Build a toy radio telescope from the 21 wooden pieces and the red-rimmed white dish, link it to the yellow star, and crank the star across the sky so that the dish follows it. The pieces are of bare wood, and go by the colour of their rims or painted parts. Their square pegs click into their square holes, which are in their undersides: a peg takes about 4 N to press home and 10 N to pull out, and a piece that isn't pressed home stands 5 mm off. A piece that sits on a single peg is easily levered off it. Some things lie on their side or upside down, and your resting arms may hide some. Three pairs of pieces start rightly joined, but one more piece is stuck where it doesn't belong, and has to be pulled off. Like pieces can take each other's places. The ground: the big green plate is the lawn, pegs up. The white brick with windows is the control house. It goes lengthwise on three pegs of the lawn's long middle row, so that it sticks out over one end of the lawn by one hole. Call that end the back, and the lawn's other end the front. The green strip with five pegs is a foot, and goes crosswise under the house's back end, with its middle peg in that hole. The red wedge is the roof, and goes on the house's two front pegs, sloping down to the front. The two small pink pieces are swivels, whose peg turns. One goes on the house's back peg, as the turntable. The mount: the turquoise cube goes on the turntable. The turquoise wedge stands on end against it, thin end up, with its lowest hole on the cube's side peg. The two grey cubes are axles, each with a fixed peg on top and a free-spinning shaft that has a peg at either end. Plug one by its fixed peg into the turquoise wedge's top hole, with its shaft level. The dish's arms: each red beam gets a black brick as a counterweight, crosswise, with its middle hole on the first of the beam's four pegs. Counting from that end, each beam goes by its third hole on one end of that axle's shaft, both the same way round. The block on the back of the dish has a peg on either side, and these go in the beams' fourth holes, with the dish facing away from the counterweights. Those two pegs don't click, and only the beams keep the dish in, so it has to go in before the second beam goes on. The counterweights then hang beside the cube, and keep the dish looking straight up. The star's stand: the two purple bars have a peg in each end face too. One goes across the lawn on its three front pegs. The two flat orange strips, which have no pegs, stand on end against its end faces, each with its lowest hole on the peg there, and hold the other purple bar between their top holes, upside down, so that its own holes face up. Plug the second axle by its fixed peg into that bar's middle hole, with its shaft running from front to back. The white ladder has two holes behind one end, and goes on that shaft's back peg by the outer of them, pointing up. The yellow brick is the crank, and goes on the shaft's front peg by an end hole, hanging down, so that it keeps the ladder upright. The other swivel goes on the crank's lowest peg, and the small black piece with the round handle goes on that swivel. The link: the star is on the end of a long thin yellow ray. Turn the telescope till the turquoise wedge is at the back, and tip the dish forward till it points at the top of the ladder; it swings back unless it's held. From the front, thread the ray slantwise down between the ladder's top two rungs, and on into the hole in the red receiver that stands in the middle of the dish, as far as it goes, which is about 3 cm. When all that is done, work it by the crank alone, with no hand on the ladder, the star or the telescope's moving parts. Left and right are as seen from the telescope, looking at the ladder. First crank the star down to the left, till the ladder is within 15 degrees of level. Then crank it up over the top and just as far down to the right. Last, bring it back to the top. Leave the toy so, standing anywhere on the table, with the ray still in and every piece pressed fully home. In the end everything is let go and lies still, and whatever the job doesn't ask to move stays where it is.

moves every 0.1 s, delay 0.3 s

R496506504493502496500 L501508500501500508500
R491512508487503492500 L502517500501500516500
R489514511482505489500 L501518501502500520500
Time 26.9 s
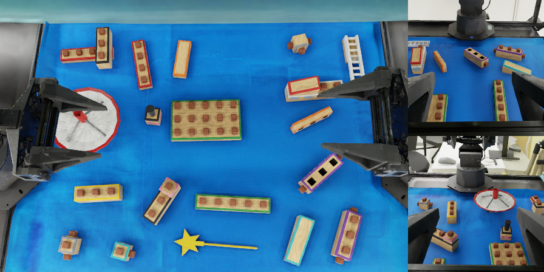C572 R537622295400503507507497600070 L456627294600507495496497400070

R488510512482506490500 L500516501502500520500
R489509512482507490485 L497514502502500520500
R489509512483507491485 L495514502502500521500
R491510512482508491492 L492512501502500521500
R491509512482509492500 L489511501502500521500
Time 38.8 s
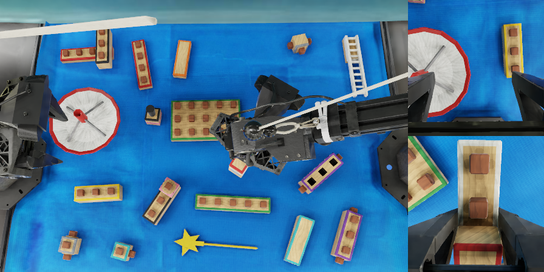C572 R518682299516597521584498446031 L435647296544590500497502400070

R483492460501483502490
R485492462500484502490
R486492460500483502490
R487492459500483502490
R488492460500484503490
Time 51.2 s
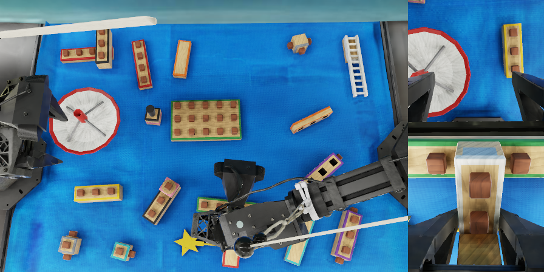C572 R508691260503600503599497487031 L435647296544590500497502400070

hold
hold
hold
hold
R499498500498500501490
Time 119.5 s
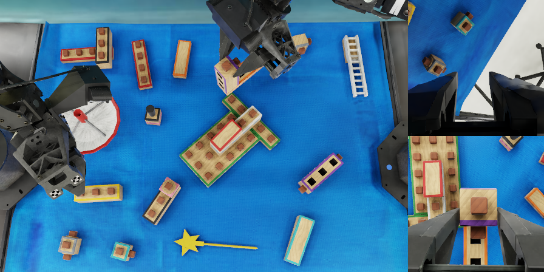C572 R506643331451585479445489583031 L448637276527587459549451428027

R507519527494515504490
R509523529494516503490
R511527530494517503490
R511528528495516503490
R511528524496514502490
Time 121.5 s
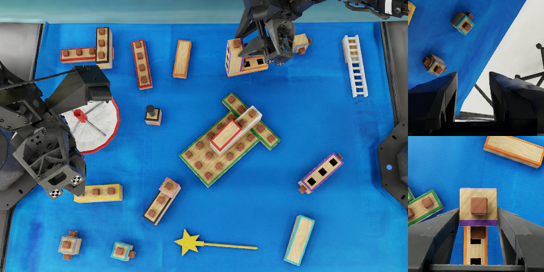C572 R513666351437577493483495598031 L448637276527587459549451428027

R504505503
R503504502
R502502501
hold
hold
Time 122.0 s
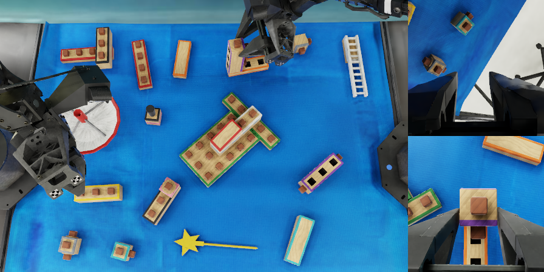C572 R514667352437578493484496599031 L448637276527587459549451428027

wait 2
R500504500
R500507499
R500508499
R499507499501501500490
R499508499
R499506498
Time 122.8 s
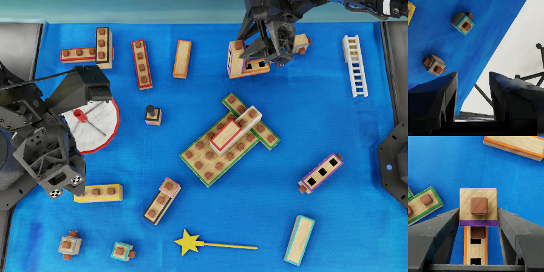C572 R514669352438578493486497599031 L448637276527587459549451428027

R499505497
R499504497
R499504497
R499503497
R498502498
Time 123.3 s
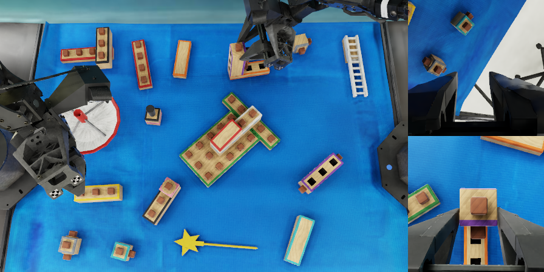C572 R514671352437578494487497599031 L448637276527587459549451428027

R498501498
R498500497
R499500497
R499500497
R498500498
R499500498
hold
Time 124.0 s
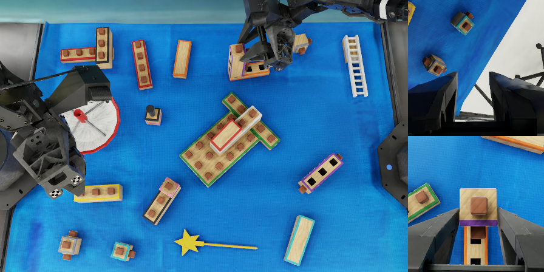C572 R514672352438578494487497599031 L448637276527587459549451428027

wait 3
R500500500499500500514
R500500500499500500514
R500500500500500500512
hold
hold
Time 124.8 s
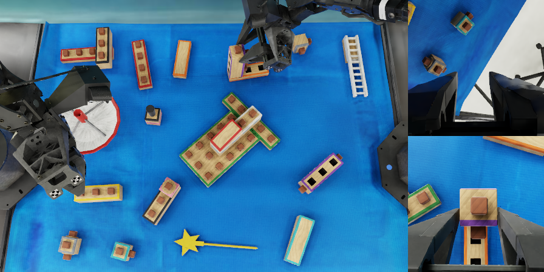C572 R514672352438578494486497599042 L448637276526587459549451428027

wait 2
R501498501
R503496501
R506493502
R508489503
R512484504
R515481505
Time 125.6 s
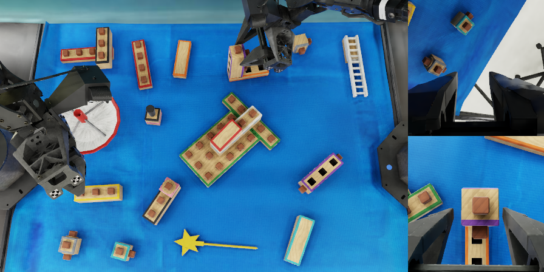C572 R514672351438578493485497599043 L448637276526587459549451428027

R517478505
R519476505
R512484493499498498500
R505492480497495496500
R499498472497493494500
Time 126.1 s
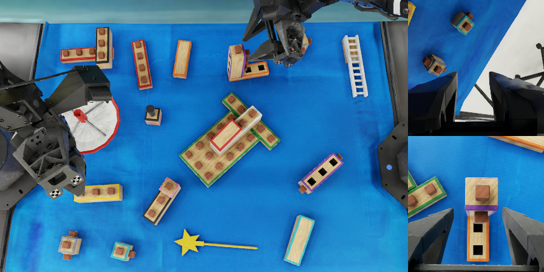C572 R520665351438578492485498599043 L448637276526587459549451428027

R497498469497492494500
R498498470498492494512
R498497471498493494512
R500497468498492493507
R501496465498491492500
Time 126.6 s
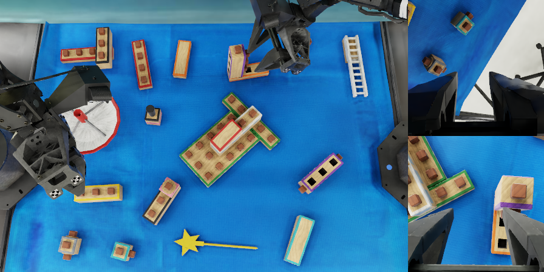C572 R520666339447583481475506597051 L448637276526587459549451428027

R504496462499490490500
R505496461500489488500
R505495469501491490500
R507495469501491490500
R511496469502491488500
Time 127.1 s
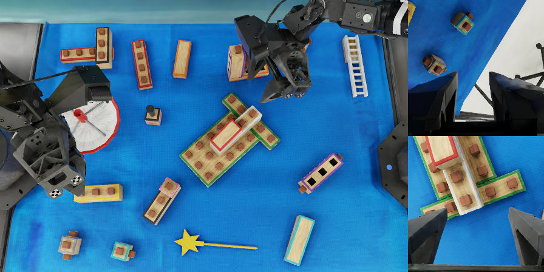C572 R522667322466589471464516592055 L448637276526587459549451428027

R509496474502492490500
R511497473504492489500
R515497472505492487500
R511497478505493491500
R513498479506493490500
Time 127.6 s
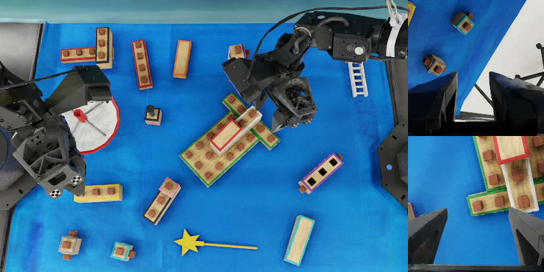C572 R526668310485594469458522588055 L448637276526587459549451428027

R517500479508493487500
R522503475511491485500
R523506475513490485500
R524508480514491485500
R525510483515491485500
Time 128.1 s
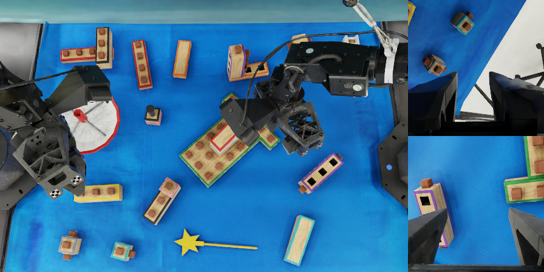C572 R534669298508597477453524585055 L448637276526587459549451428027

R525511486517491486500
R525511488518491487500
R524510491519491489500
R523509494519490490500
R520509497518491493500
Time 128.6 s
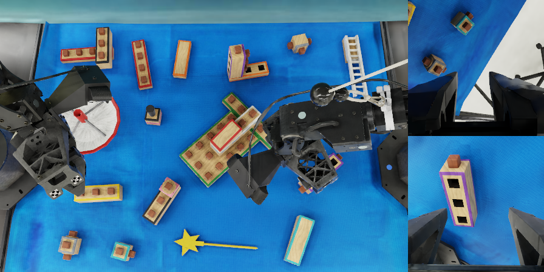C572 R543673289530595501446516583055 L448637276526587459549451428027

R517509500517492495500
R514508502514494496500
R509507504508496497500
R507508506504498498500
R506509507
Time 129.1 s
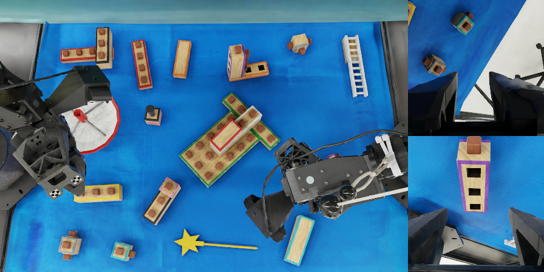C572 R551676286537589528438502578055 L448637276526587459549451428027

R505509506
R505509506
R504508506
R503505506
R502503505
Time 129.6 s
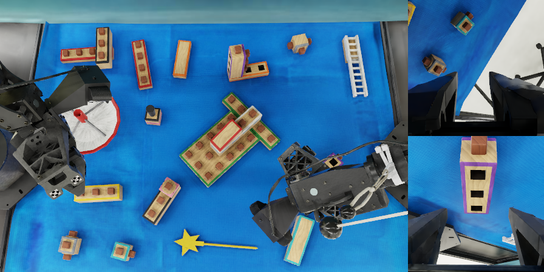C572 R553679287537588531436501577055 L448637276526587459549451428027

R502502505
R502502505
R502502505
R502501504
R501501502
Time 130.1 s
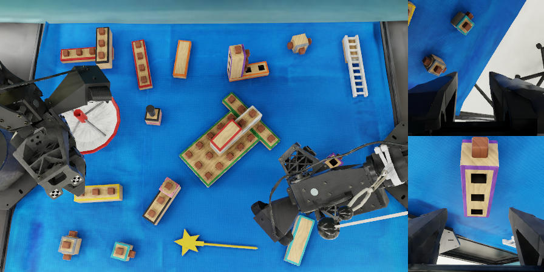C572 R553680287537587531436500577055 L448637276526587459549451428027

hold
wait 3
R502504502
R504508504
R505512506
R506514506
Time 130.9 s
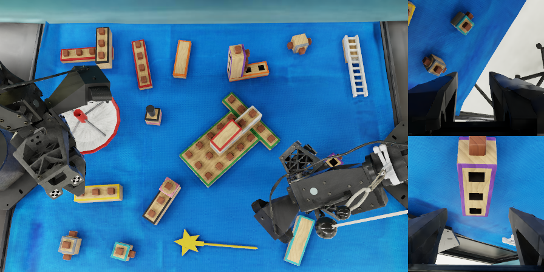C572 R554681288538587532436500577055 L448637276526587459549451428027

R506514505
R506513505500501500500
R504509503
R503507503
R503507502
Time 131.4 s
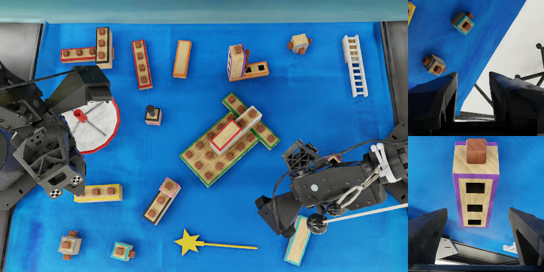C572 R557686291538587532436500577055 L448637276526587459549451428027

R503506503
R503506502
R503506503
R503506502
R503505502
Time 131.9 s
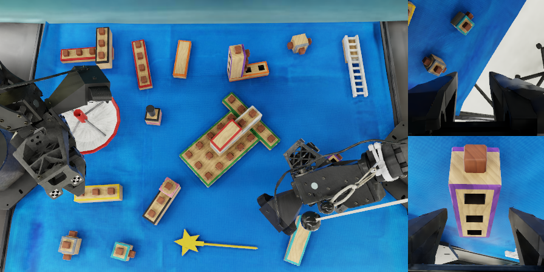C572 R558689292538587531437500577055 L448637276526587459549451428027

R502504502
R502503501
R501502501
hold
R501501500500500500460
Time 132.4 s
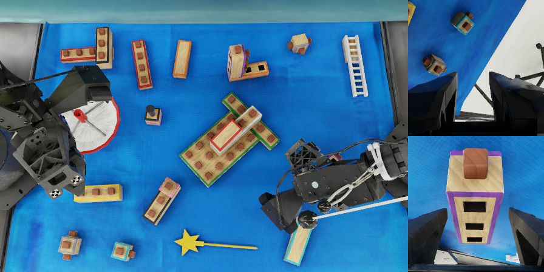C572 R559691292538587531437500577055 L448637276526587459549451428027

R500500500500500500460
R500500500500500500460
R500500500500500500470
R500500500500500500470
R500500500501500500470
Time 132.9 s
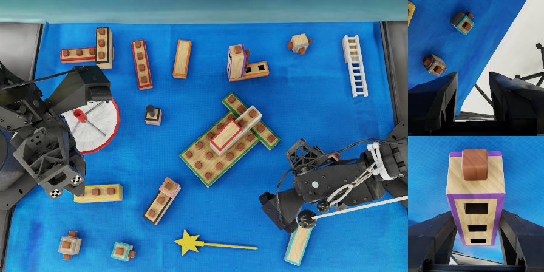C572 R559691293538587531437500577031 L448637276526587459549451428027

hold
hold
hold
hold
R500496500
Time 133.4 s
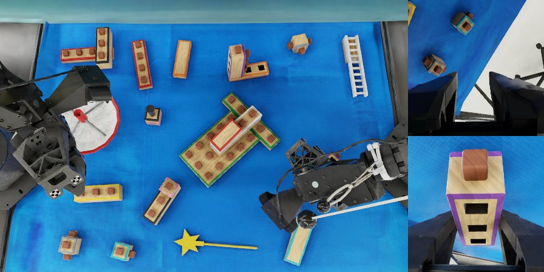C572 R559691293538587532437499578031 L448637276526587459549451428027

R500491500
R500479499
R497468498499500502490
R491457497496500509490
R487452495494500515490
R487459494488501516490
R489469493483502513490
